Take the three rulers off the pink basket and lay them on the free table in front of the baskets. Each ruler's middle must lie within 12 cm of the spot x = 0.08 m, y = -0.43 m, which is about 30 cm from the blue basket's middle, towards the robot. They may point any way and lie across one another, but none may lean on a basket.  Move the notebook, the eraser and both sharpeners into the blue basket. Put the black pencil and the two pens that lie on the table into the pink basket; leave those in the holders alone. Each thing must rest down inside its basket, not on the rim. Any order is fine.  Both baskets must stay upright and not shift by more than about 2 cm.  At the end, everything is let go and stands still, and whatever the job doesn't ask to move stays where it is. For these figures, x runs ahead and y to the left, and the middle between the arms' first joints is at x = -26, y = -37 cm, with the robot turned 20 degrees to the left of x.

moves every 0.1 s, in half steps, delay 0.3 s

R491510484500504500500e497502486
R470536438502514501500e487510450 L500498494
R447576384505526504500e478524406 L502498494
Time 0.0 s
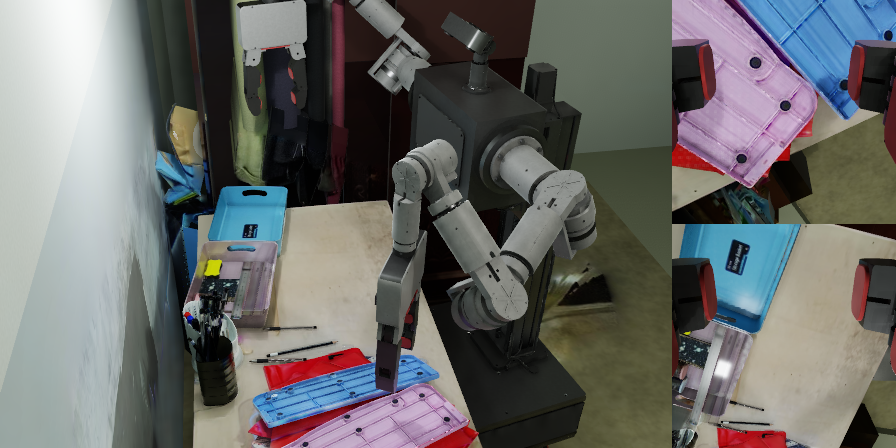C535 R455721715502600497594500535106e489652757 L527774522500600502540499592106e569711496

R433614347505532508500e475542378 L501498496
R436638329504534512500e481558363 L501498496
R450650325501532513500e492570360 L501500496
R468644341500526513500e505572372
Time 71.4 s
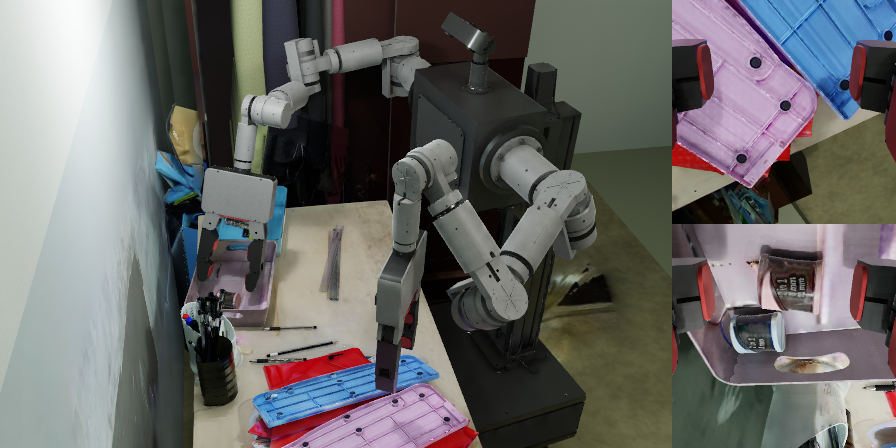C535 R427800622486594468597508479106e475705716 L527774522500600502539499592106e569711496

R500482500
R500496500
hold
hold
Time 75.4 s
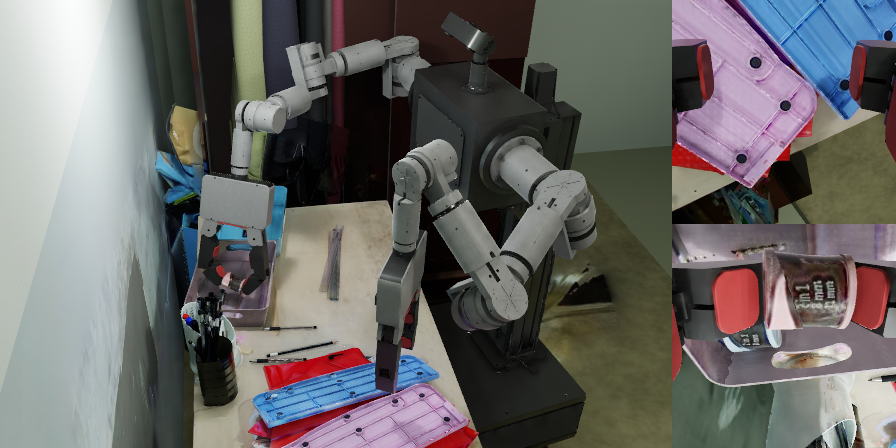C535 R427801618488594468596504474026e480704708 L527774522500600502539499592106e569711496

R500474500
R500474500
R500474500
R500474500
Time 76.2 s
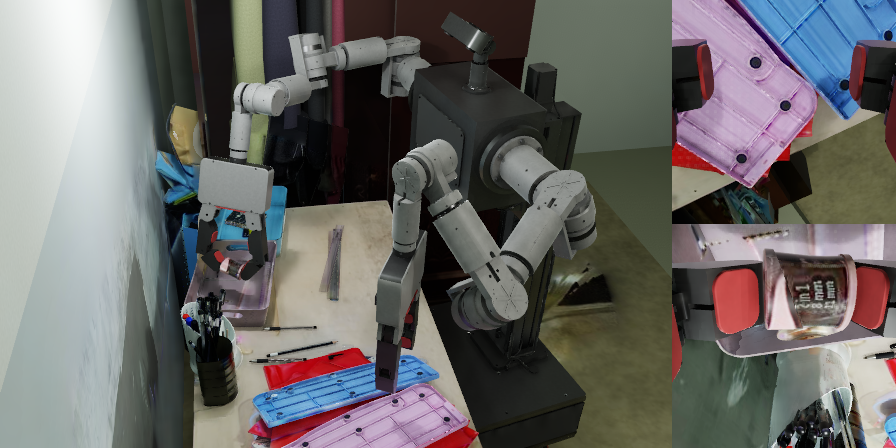C535 R427790619487594468596503473026e481698708 L527774522500600502539499592106e569711496

R500474500
R500484500
R501496498
hold
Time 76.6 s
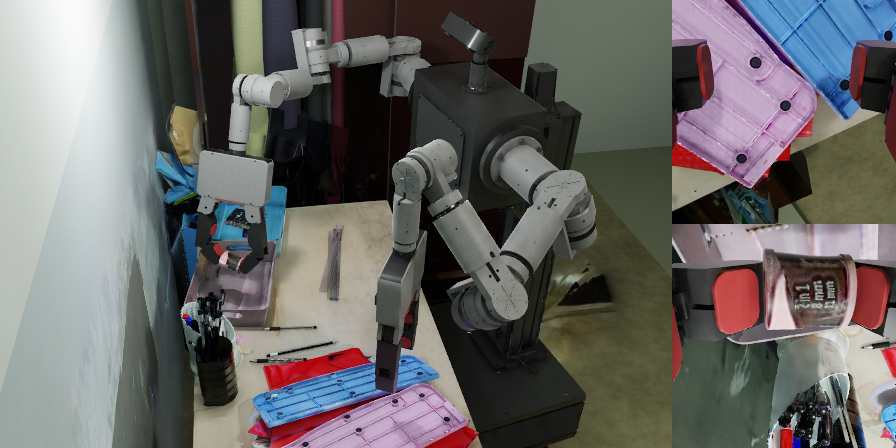C535 R427785618487594468596503473026e482694706 L527774522500600502539499592106e569711496

hold
hold
R499498502e495502509
R495496507500506500490e492498510
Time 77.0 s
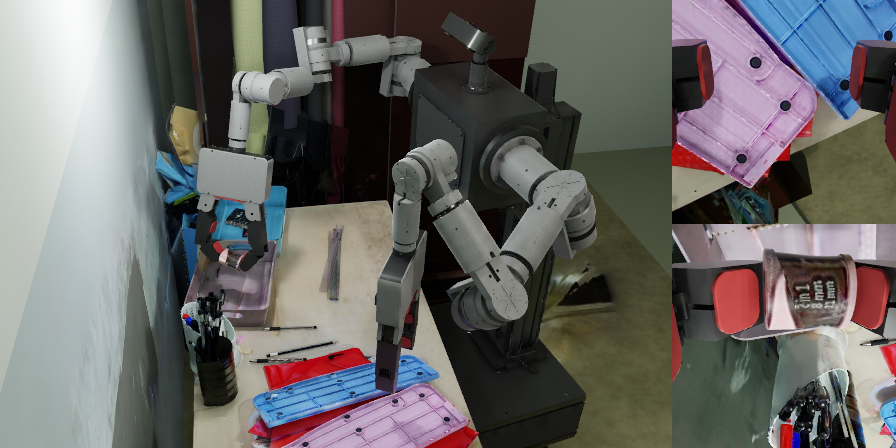C535 R427784618488594468596503473026e483693706 L527774522500600502539499592106e569711496

R493496514501512498490e490494515
R489496524503518499490e493486514
R486494531503522499490e492482521
R485494539503526497490e492478521
R483496551506532496490e496472518
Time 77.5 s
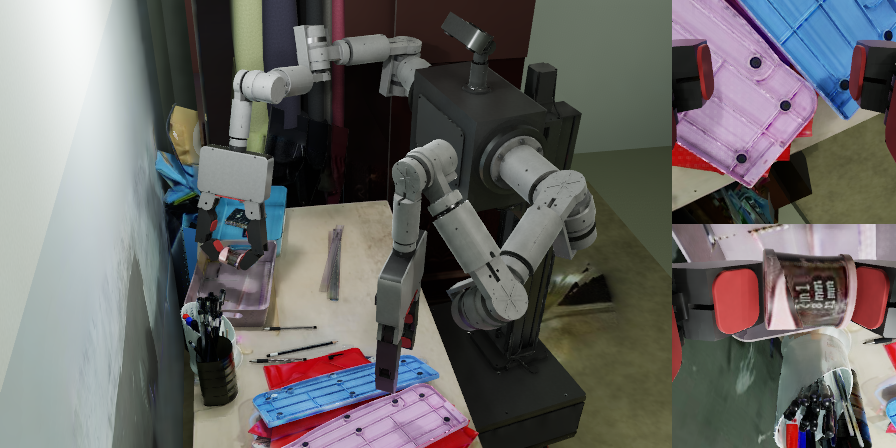C535 R426783620486594469595503468026e482692707 L527774522500600502539499592106e569711496

R483500562507536494490e495470524
R483504575507540494490e493466531
R484506588507544494490e490464539
R484508601508548495490e494462538
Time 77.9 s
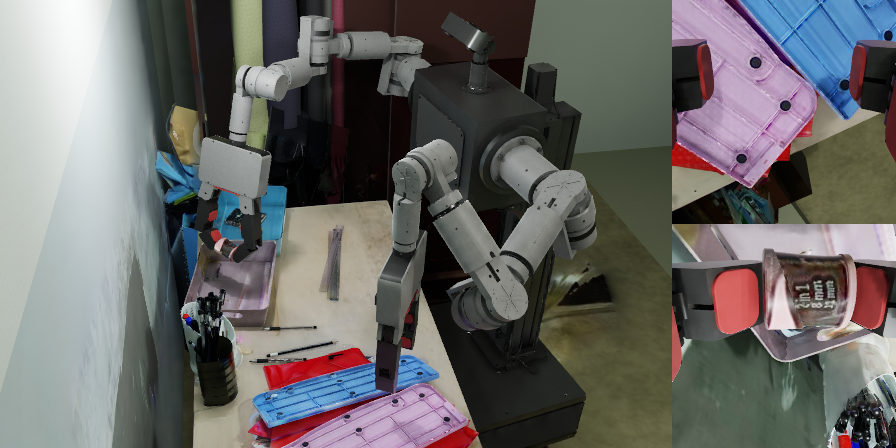C535 R423782630483595476585502448026e481687712 L527774522500600502539499592106e569711496

R485508608508552495490e498462533
R489506614508552495490e500462534
R490506618508552495490e503462533
R493504615508552495490e504464529
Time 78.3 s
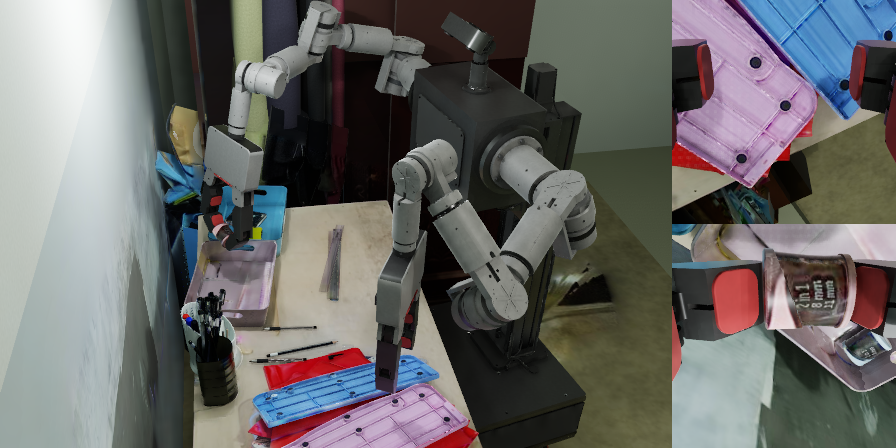C535 R420784650481597488562503422026e479679719 L527774522500600502539499592106e569711496

R497502612508552496490e505466527
R502500603505548498490e506468530
R502498591505542498490e505472527
R502498575504534500490e506480519
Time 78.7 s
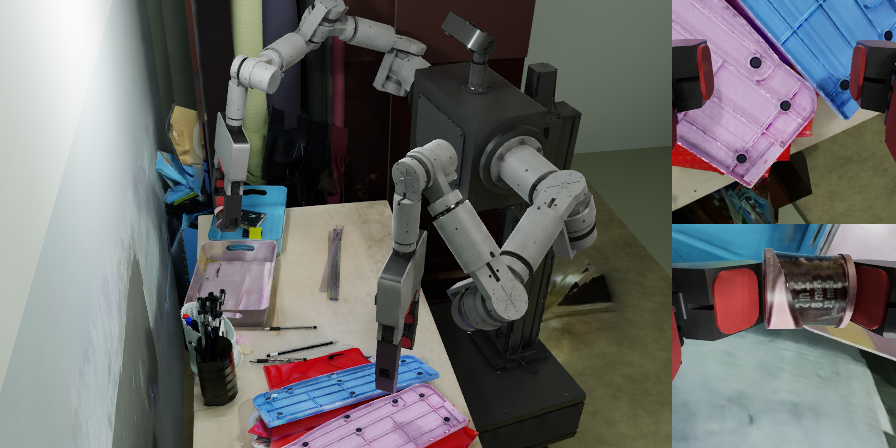C535 R418785674482598502528507404026e480672726 L527774522500600502539499592106e569711496

R506500553503524499490e505482515
R503498531501514498490e504490508
R500498511e501498503
hold
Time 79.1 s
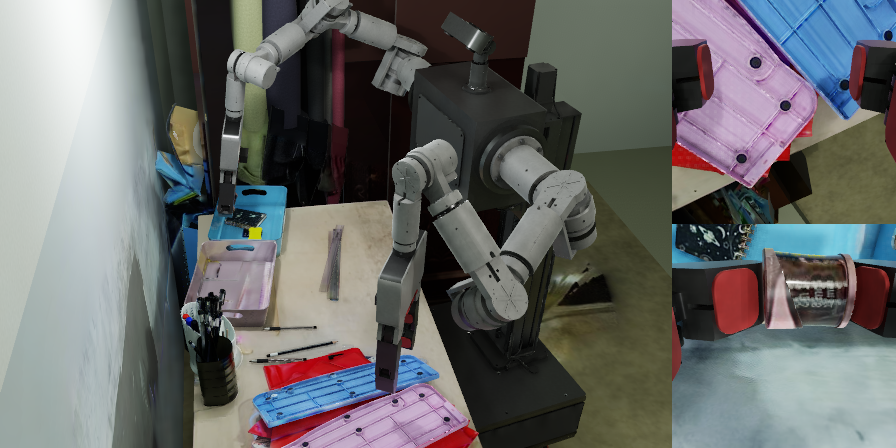C535 R419785693485598511500511401026e481666730 L527774522500600502539499592106e569711496

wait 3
R500512500
R500524500
R500526500
R498526499
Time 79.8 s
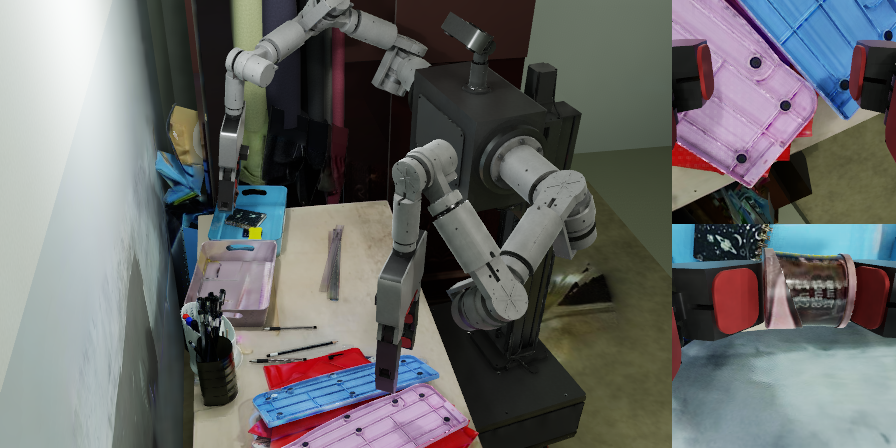C535 R419785696486598511495511401025e481666731 L527774522500600502539499592106e569711496

R498526499
R500526500
R500528500
R500528500
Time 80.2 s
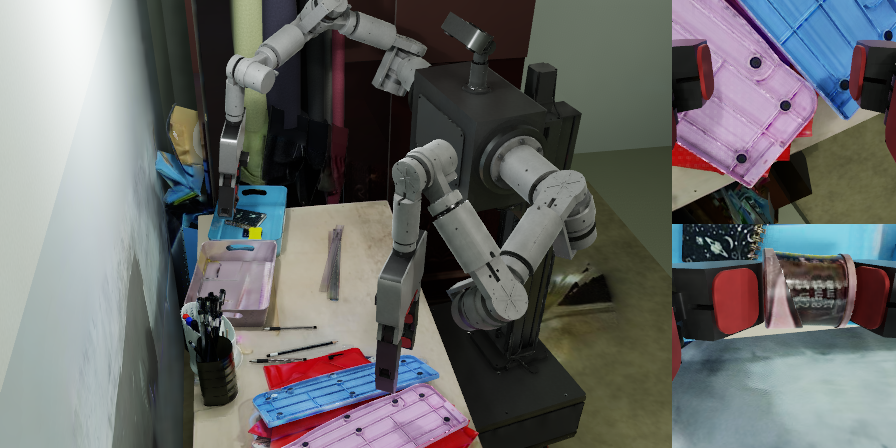C535 R419790695486598511495510401025e480667731 L527774522500600502539499592106e569711496

R500526500
R500526500
R500526500
R500526500
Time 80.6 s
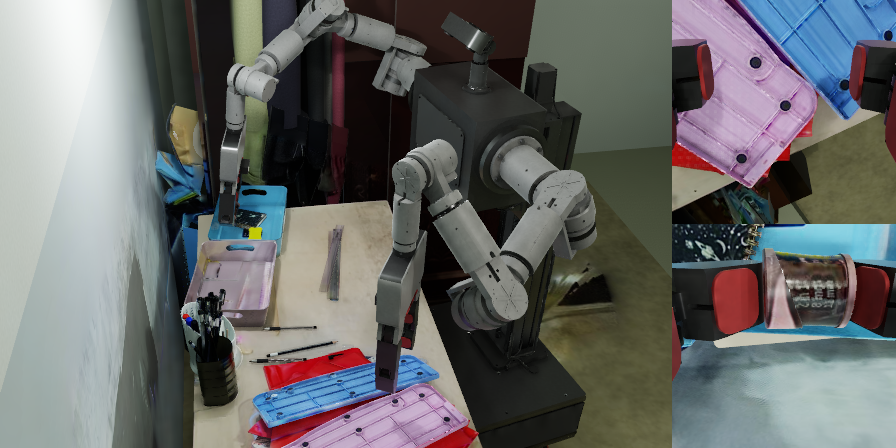C535 R419797695486598511495510401025e479670731 L527774522500600502539499592106e569711496

R500528500
R500528500
R500526500
R500526500
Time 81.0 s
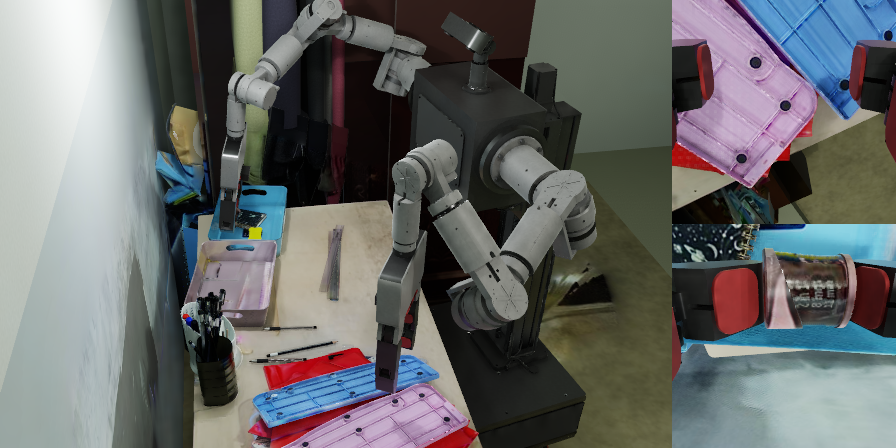C535 R419802695486598511495510401025e478672731 L527774522500600502539499592106e569711496

R500514500500500500540
R502502501500500500540
R500498500500500500540
R500498500500500500540
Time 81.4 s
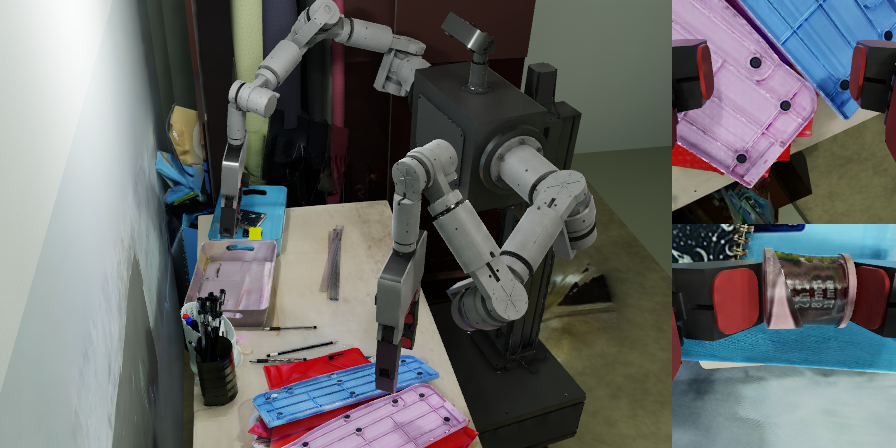C535 R419807695486598511495510401025e477674731 L527774522500600502539499592106e569711496

R500498500500500500540
R500498500500500500514
R500488500500500500524
R500478500
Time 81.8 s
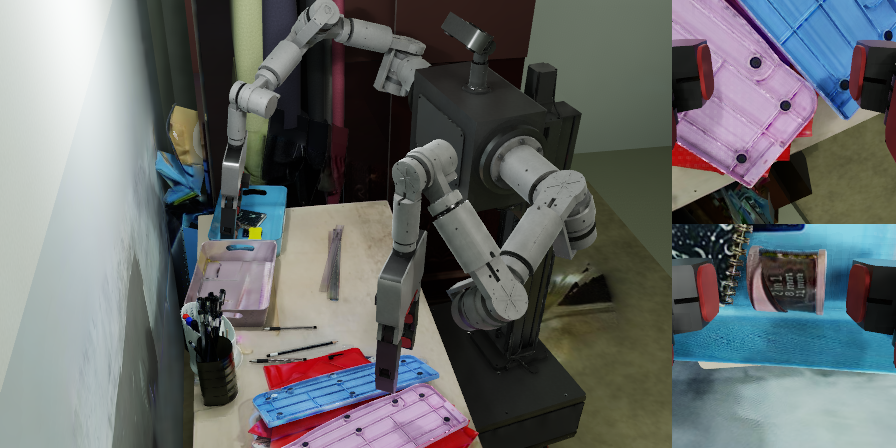C535 R419807695486598511495510401091e477674731 L527774522500600502539499592106e569711496

R500476500
R500476500
R500474500
R500474500
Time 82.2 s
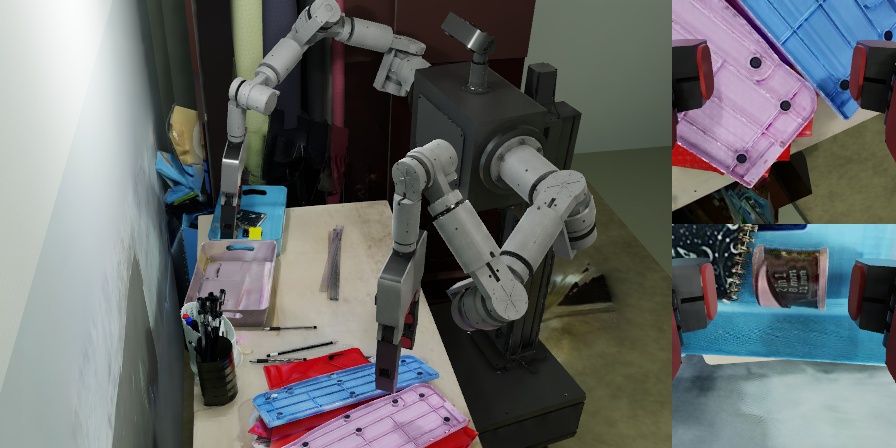C535 R419804696486598511495511401106e477673731 L527774522500600502539499592106e569711496

R500474500
R500474500
R500474500
R500476500
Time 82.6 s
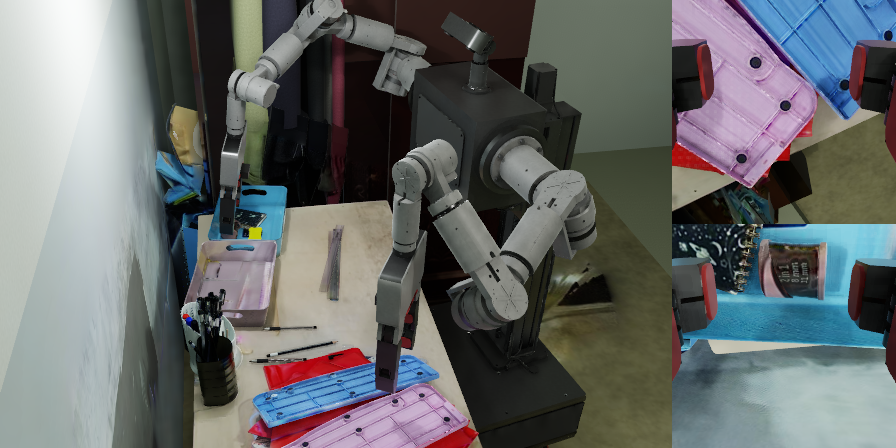C535 R419799696486598511495511401106e478670731 L527774522500600502539499592106e569711496

R500476500
R500474500
R500474500
R501476498
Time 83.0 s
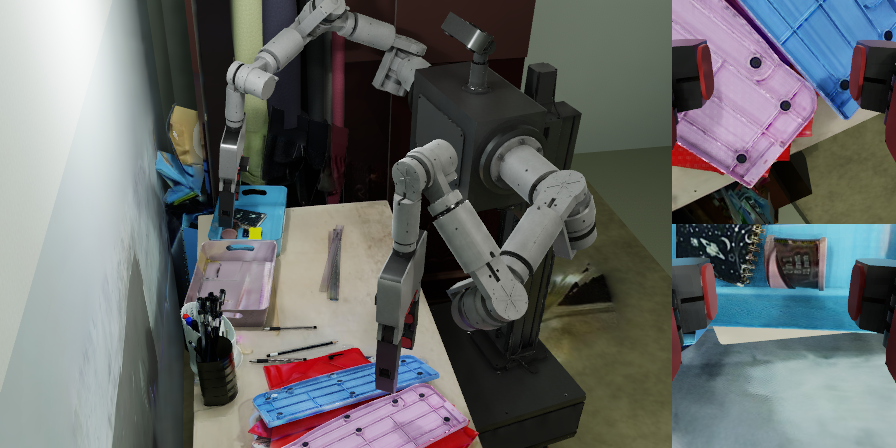C535 R418793696486598511495511401106e479668731 L527774522500600502539499592106e569711496

R501476498
R500474500
R500484500
hold
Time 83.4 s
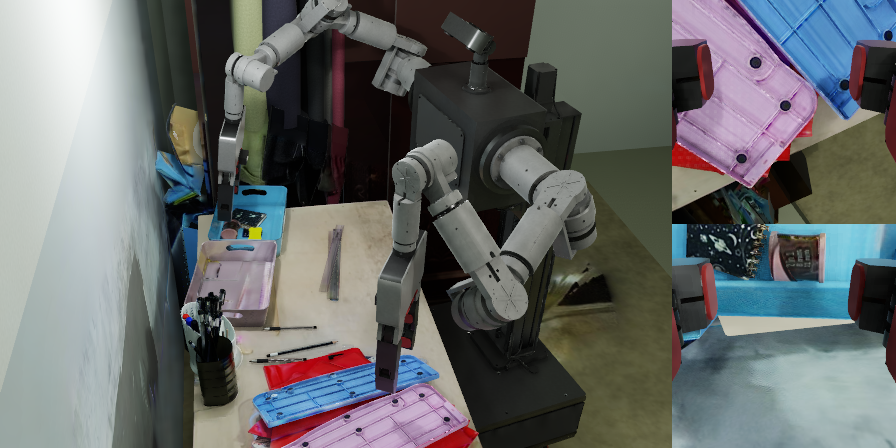C535 R418788696486598511494511401106e480667731 L527774522500600502539499592106e569711496

hold
hold
R498502495501496503500e501500498
R489506485503488503500e498506493
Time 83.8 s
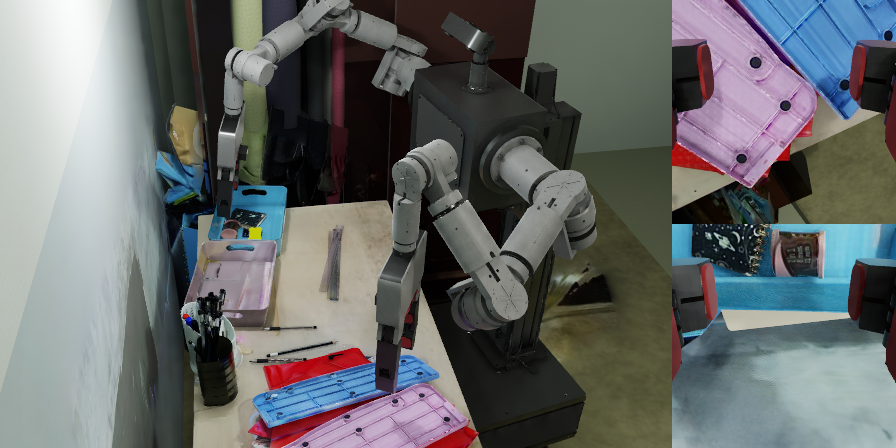C535 R418785696486598511494511401106e481666731 L527774522500600502539499592106e569711496

R477510470504476506500e496516483
R469514452505466510500e494520481
R461516434506458513500e495528474
R457518416507450515500e493536467
R459516399507444515500e494540466
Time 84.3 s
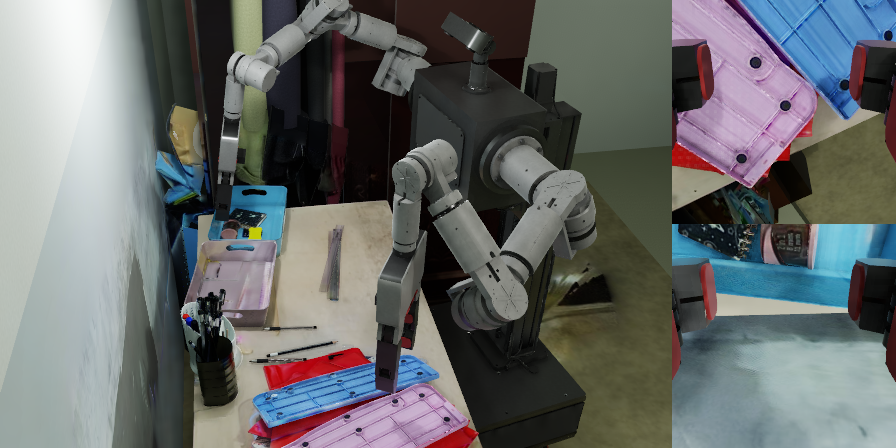C535 R415786691481597511507513401106e480668729 L527774522500600502539499592106e569711496

R459510382506440517500e497544463
R467508370507438520500e499544463
R475502362507438522500e501546464
R482494359504440523500e503544465
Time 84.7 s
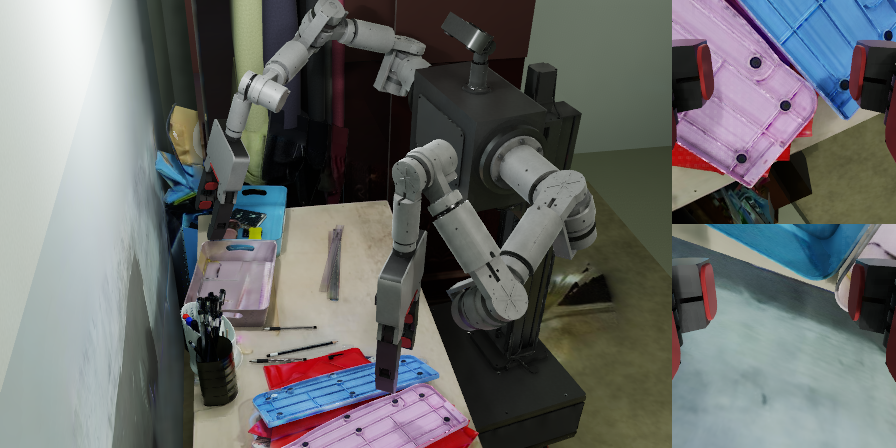C535 R405790668465594504547522415106e479677721 L527774522500600502539499592106e569711496

R491488358504444523500e506544466
R499482365505450521500e509544465
R505478378503456520500e509538469
R508478394502462518500e506532479
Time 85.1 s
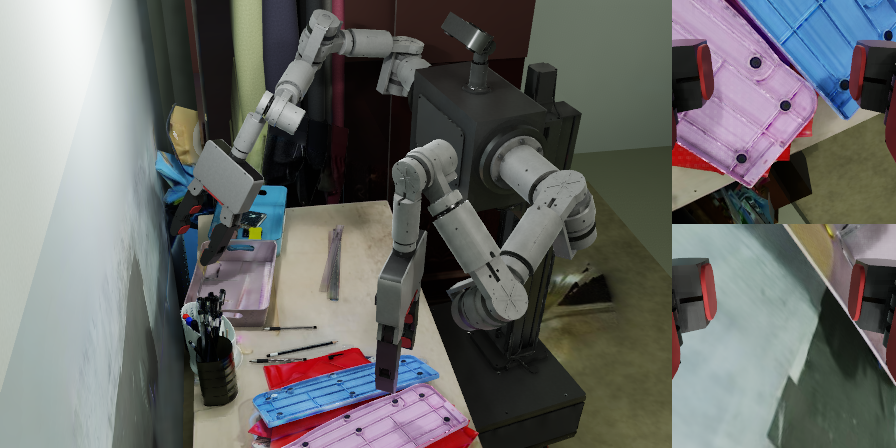C535 R401789642452588491573533440106e480685715 L527774522500600502539499592106e569711496

R506478415501470515500e506526483
R509482437500478513500e504518489
R504488465502488507500e503510493
R500496487e502504494
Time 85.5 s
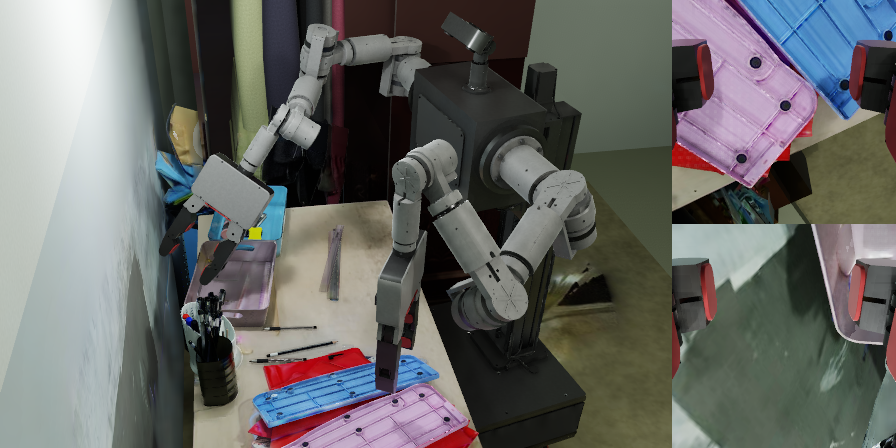C535 R402785617446581477582545466106e482693708 L527774522500600502539499592106e569711496

hold
hold
hold
hold
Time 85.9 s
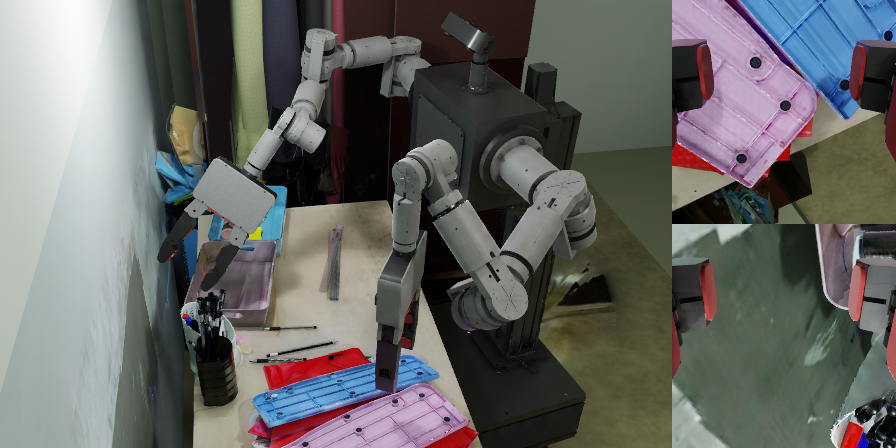C535 R403782610444578472583549472106e483695706 L527774522500600502539499592106e569711496

R497510497
R492520493
R491524490
R492524488
R491524490
R493524491
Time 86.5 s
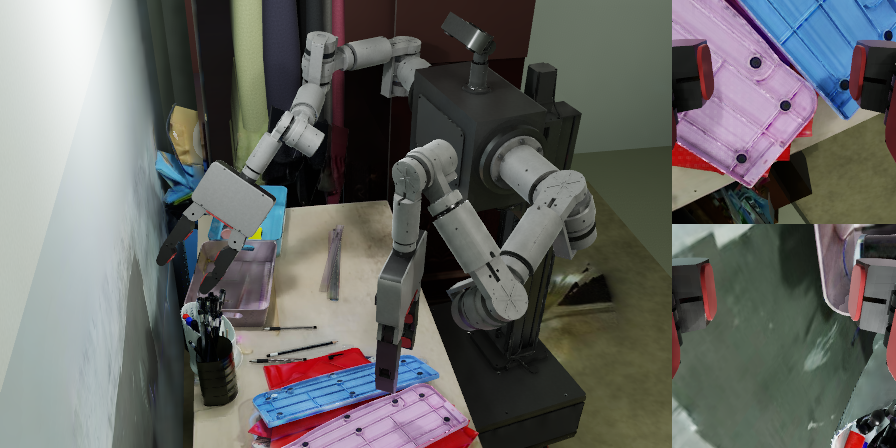C535 R402785610444579473583549472106e483697705 L527774522500600502539499592106e569711496

R493524491e509528488
R493522489e509528486
R506522496
R517520500
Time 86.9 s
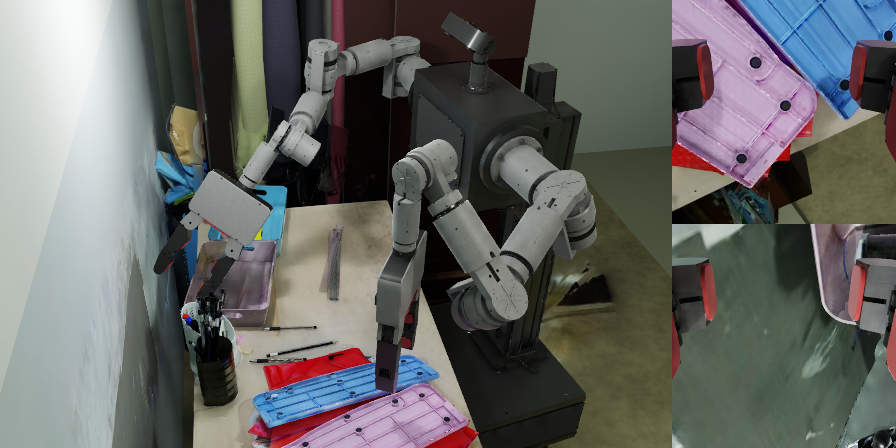C535 R400791608444578473583549472106e486701701 L527774522500600502539499592106e569711496

R521518501
R518516503
R520516503
R522514504
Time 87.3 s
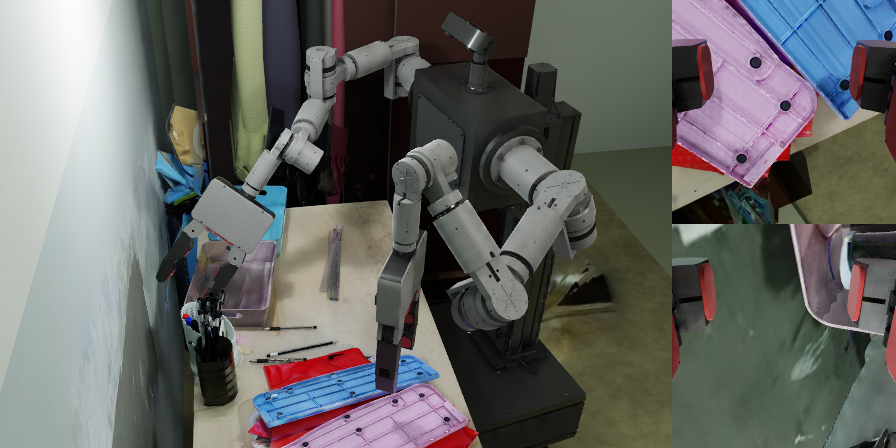C535 R402794606444578472583549473106e486704701 L527774522500600502539499592106e569711496

R524508505
R526504504500500500505e491516512
R528504504500502500506e492516510
R528504506500502500505
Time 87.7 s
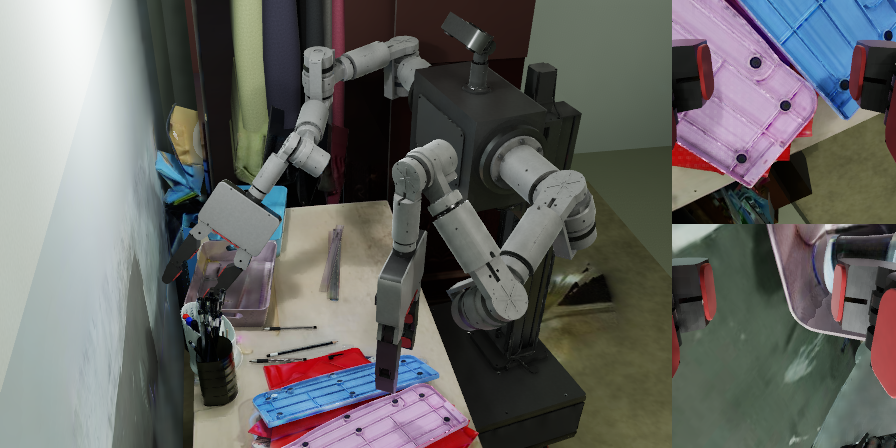C535 R406796606444578472582550472101e484706703 L527774522500600502539499592106e569711496

R529504502
R526502504
R526502504501500498505
R526502504
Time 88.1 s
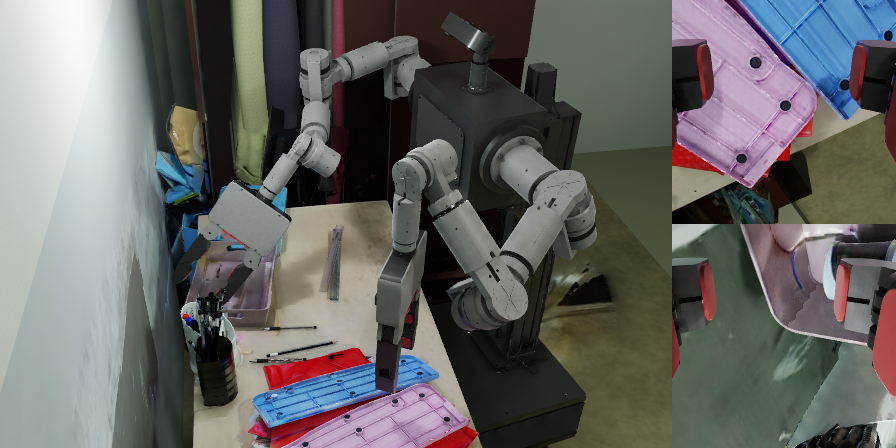C535 R412797607443578472582550471102e483707704 L527774522500600502539499592106e569711496

R516492504
R504480501e496502505
R499480502498496495500e487500517
R501482503495494492500
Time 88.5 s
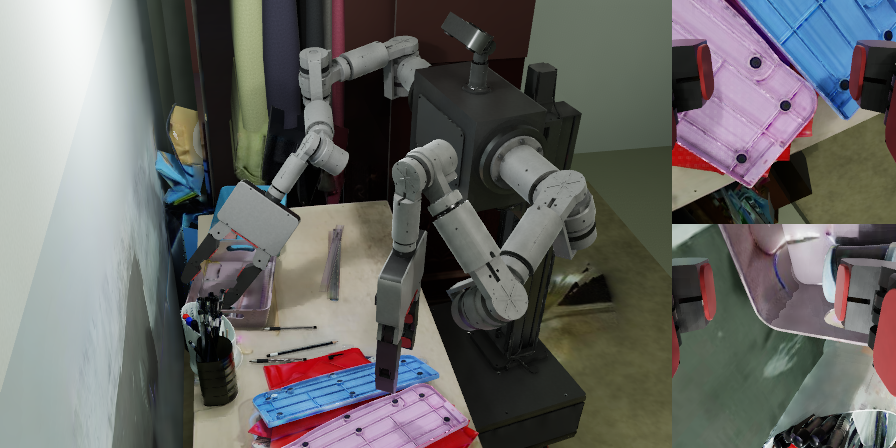C535 R417796607444578472582549471104e482707705 L527774522500600502539499592106e569711496

R504496506491490484500
R512512507489484477500
R514518507488484474500
R513518505489486477500
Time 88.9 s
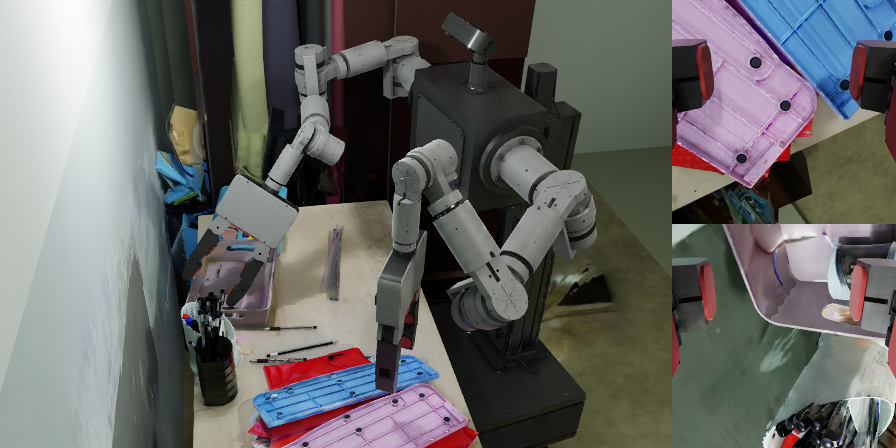C535 R418794608449580469586544474106e479706710 L527774522500600502539499592106e569711496

R509512504493492485500
R509510504492492486500
R510512502491488484500
R509514505493490485500
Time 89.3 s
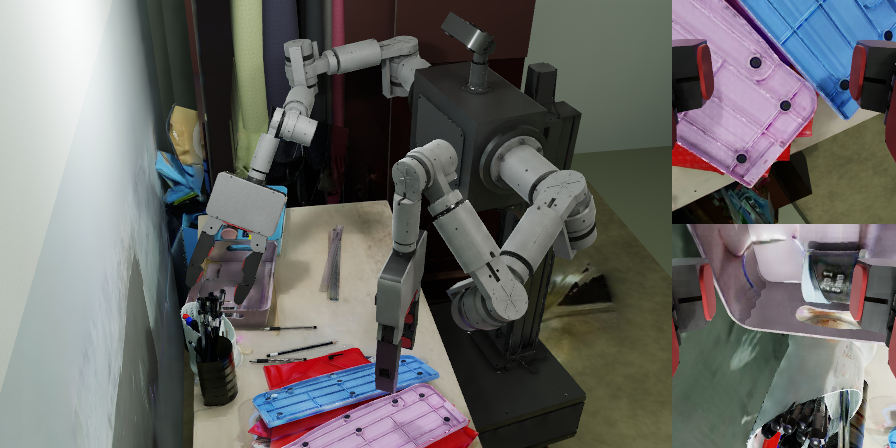C535 R421797609467584458594528482106e473708721 L527774522500600502539499592106e569711496

R509512504493492485500
R510510502493492485500
R509510504494492487500
R507508503495492490500
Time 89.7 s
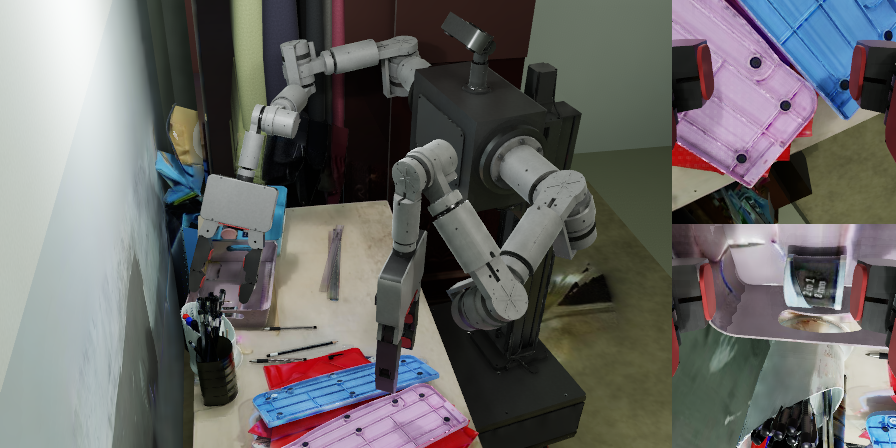C535 R423799609480585451598516488106e472710726 L527774522500600502539499592106e569711496

R504504500496496492500
R504494500496496492500
R506484502496494492500
R506478502
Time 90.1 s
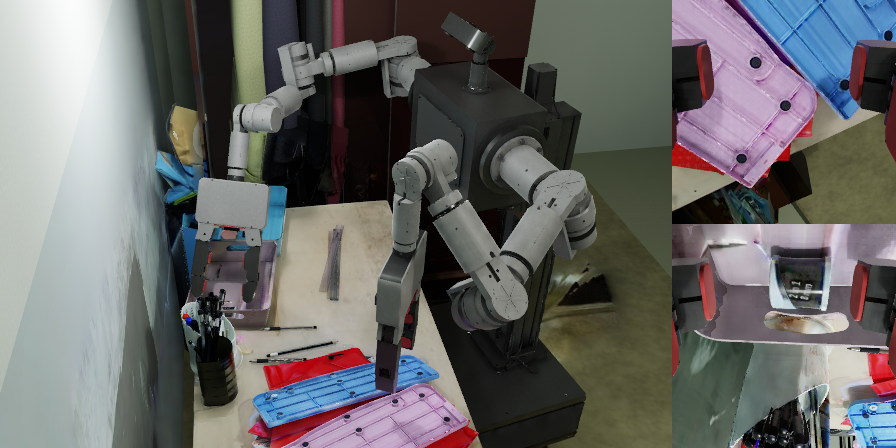C535 R424801610490584447599507493106e472711727 L527774522500600502539499592106e569711496

R503472499
R500484500
R500496500
hold
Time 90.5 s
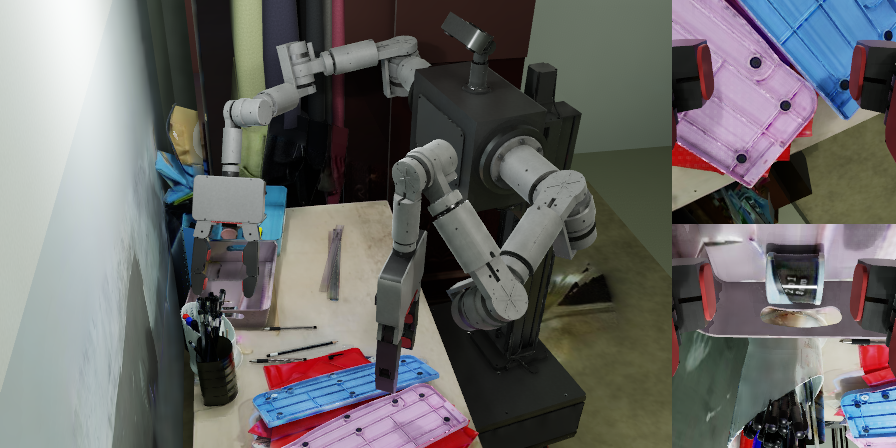C535 R425798610495584445600503495106e472710726 L527774522500600502539499592106e569711496

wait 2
R505510498
R511518493500502500500
R512522492
R510522491500504500500
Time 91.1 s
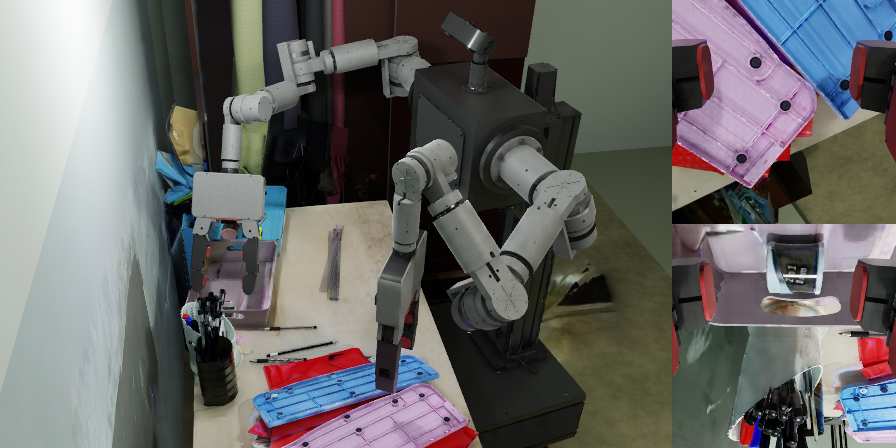C535 R426796610495583445600503496106e472709726 L527774522500600502539499592106e569711496

R506524489
R503524486
R499522485
R499522485
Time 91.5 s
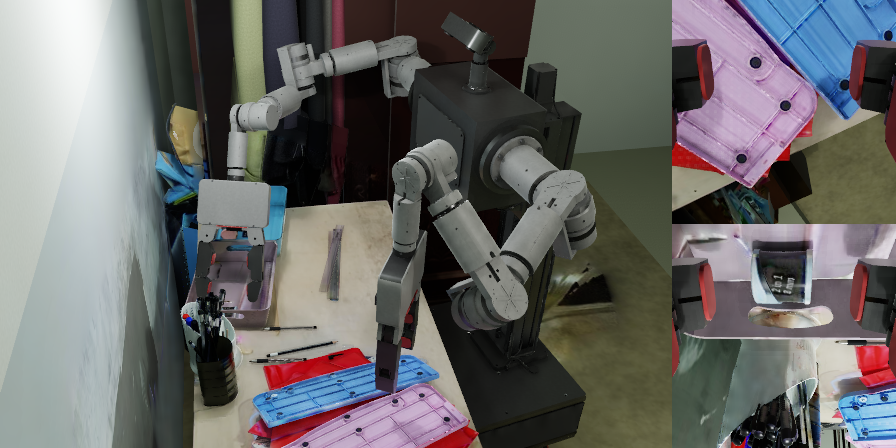C535 R428801608494583445600503494106e472712726 L527774522500600502539499592106e569711496

R499522485
R499524485
R500518487
R502512490
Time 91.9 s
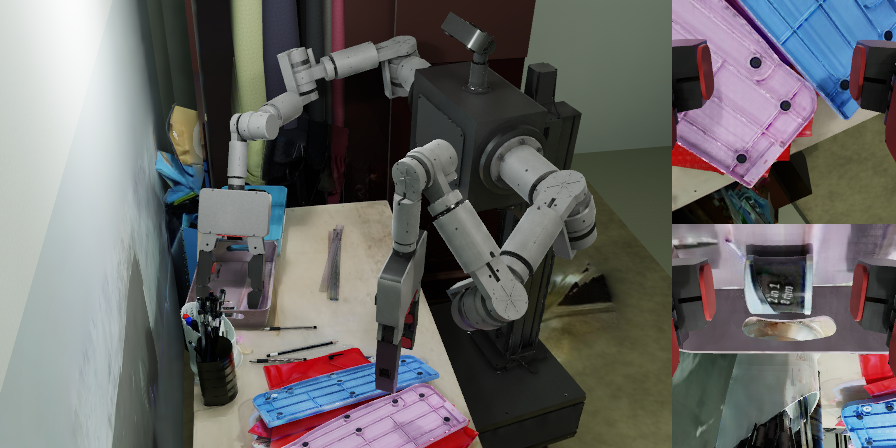C535 R428806605494584446600503493106e473714722 L527774522500600502539499592106e569711496

R500506494500500500460
R501502498500500500460
R500500500500500500460
R500500500500500500460
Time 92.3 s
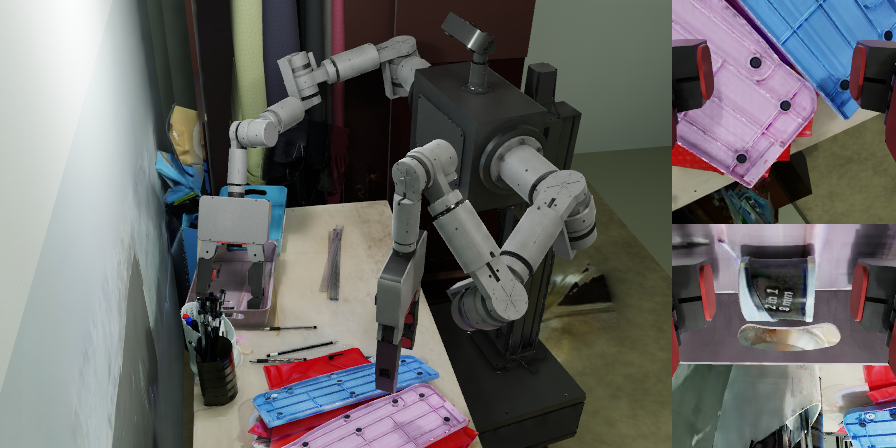C535 R428810603494584446600503493068e475715719 L527774522500600502539499592106e569711496

R500500500500500500460
R500500500500500500481
R500500500500500500488
R500500500500500500488
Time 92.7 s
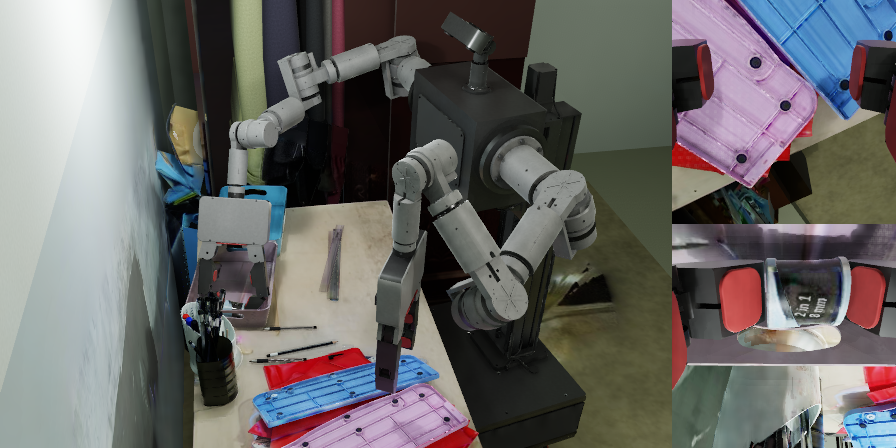C535 R428810603494584446600503493022e475715718 L527774522500600502539499592106e569711496

R500500500500500500488
R501490503
R500480506
R499476508
R500476511
